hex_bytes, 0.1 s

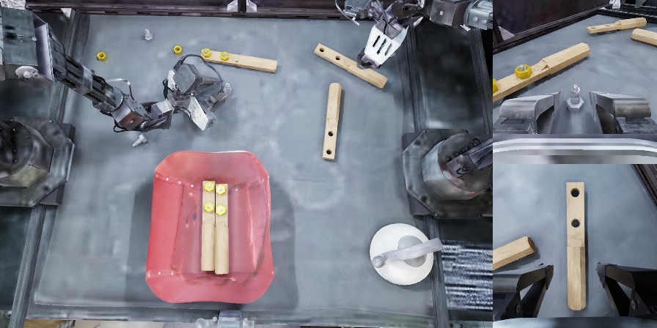R 277 756 503, -21 97 13, 54 1 84, 48. L -51 807 447, 77 33 54, 58 0 -82, 31. Camera 831, 0 95 30, 100 0 0

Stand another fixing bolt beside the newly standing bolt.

8008008008008008003BF83C7F479A8008008007D7
